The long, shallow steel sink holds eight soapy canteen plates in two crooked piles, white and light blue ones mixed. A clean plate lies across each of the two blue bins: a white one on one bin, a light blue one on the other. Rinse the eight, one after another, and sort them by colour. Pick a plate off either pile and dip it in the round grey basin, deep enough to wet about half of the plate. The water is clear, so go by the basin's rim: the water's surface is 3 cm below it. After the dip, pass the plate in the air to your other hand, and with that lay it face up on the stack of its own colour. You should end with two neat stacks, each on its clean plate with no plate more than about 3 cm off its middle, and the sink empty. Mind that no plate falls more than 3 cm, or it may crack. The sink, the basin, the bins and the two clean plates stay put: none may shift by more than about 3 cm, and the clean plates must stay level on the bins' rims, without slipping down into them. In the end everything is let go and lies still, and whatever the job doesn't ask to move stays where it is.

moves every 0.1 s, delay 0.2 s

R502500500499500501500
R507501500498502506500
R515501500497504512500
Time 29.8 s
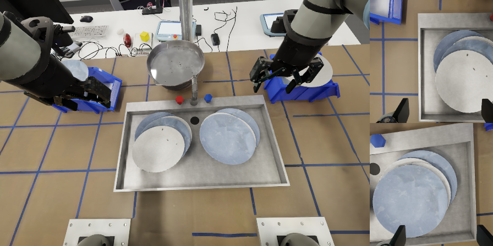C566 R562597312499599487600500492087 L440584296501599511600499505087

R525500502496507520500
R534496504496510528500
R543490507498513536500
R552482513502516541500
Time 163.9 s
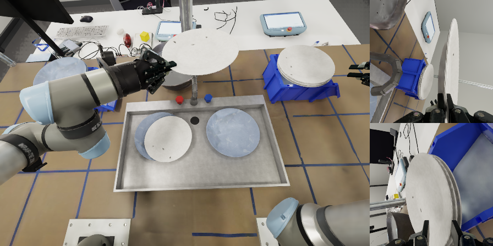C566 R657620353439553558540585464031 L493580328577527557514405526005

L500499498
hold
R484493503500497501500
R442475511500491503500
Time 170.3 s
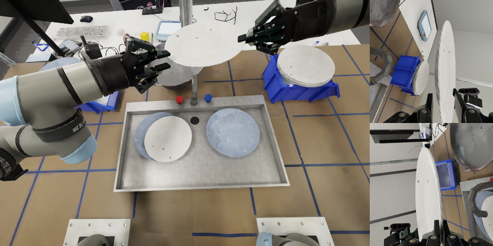C566 R537572340408537513535592484006 L490571325578527557514404526030

hold
hold
hold
hold
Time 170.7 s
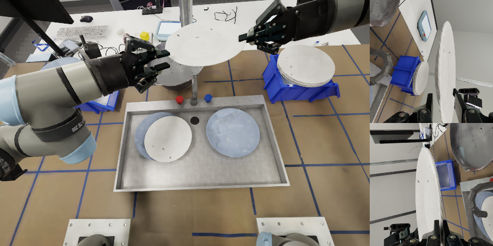C566 R537572340408537513535592484006 L490571325578527557514404526030

hold
R513505509500501500495
R551520531501505500495
R608541557503511500495
R602538553503511500495
R654558565505516500495
R623546547504512500495
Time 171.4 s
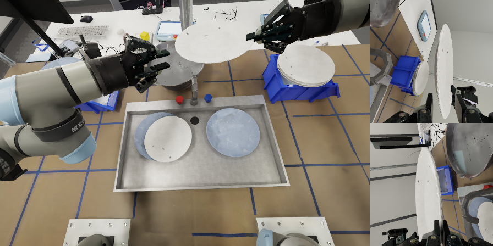C566 R552578349409537518534592483006 L490571325578527557514404526030

R594535533503509500495
R635551534505513500495
R607541524504510500495
R662563523506516501495
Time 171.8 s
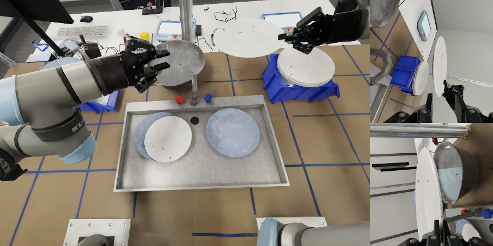C566 R580588360411536528533593483006 L490571325578527557514404526030

R630551515505513501495
R599539509503510501495
R624550500504512500495
R594539498503509500495
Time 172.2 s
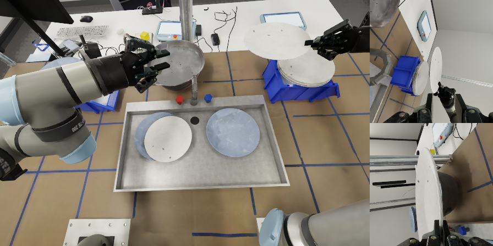C566 R613601366415534539530594484006 L490571325578527557514404526030

R618549491504511500495
R605545488504510500495
R580534489503508500495
R553523492502506500495
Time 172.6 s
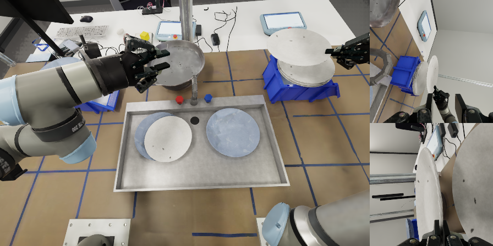C566 R638611365418533547529594484006 L490571325578527557514404526030

R529513495501503500495
R514506497
R507503499
R503501499
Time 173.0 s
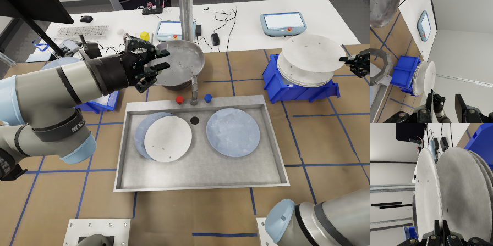C566 R651617363421532552528595484006 L490571325578527557514404526030

hold
hold
hold
hold
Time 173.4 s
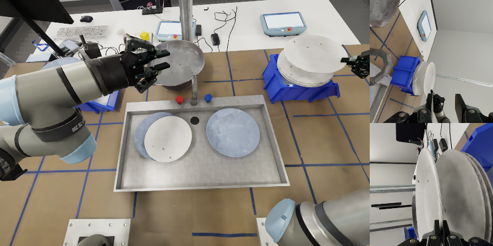C566 R652617363421532552528595484006 L490571325578527557514404526030

R498506500
R498512499
R498518498
R498522498
R498523497
R498520498
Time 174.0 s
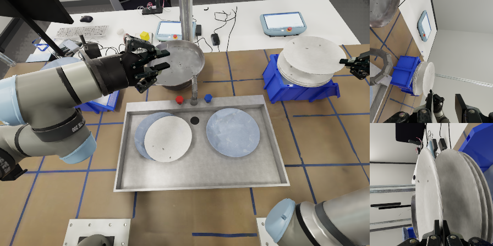C566 R652620363421532552528595484006 L490571325578527557514404526030

R499517498
R499513499500500500514
R500510499500500500512
R500506500500500500512
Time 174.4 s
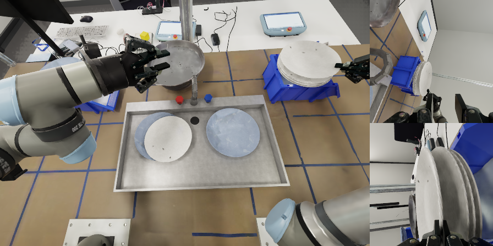C566 R651624362421532552528595484006 L490571325578527557514404526030

R500504500500500500512
R500503500497500495500
R500503499494500490500
R505501496492500488500
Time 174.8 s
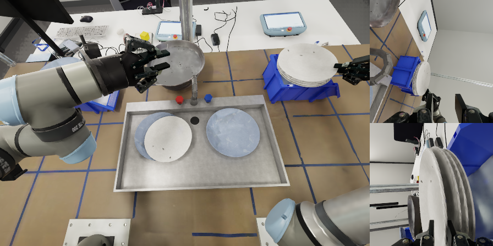C566 R651626362421533552529595484018 L490571325578527557514404526030

R508497493493500488500
R513496491493500489500
R514496490494500491500
R515496490495500492500
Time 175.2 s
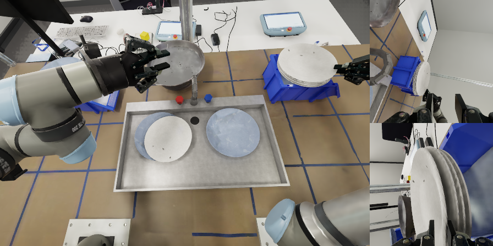C566 R653626361424543549537590479018 L490571325578527557514404526030

R515495491496501493500
R513490492497500495514
R512485493499500496514
R510481493499500498514
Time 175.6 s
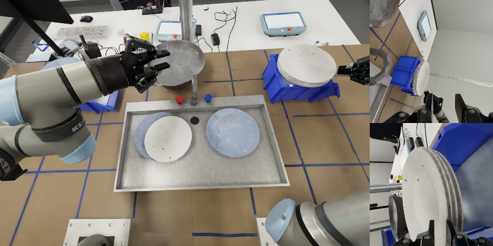C566 R656626359427549547542587475018 L490571325578527557514404526030

R509478494500500499514
R509476494
R508477495
R506482496
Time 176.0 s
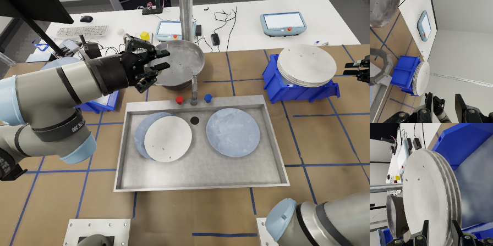C566 R659622358428551547544586474032 L490571325578527557514404526030

R504487497
R502492498
R501495499
R501497499
